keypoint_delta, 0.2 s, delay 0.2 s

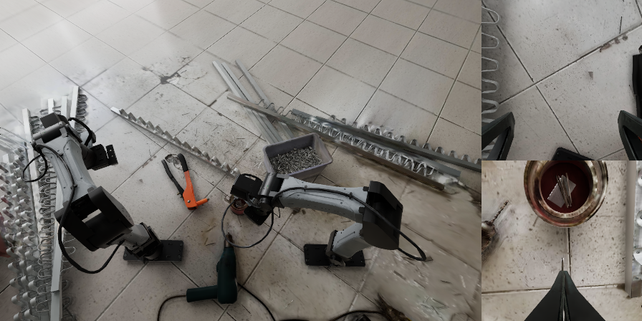R 53 817 267, -9 99 9, 65 -1 76, 1. L -469 718 393, -10 97 22, 91 0 41, 98. Camera 911, 0 87 50, 100 0 0

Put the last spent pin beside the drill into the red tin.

R468500535502500498490500496 L500500500504500502496501498
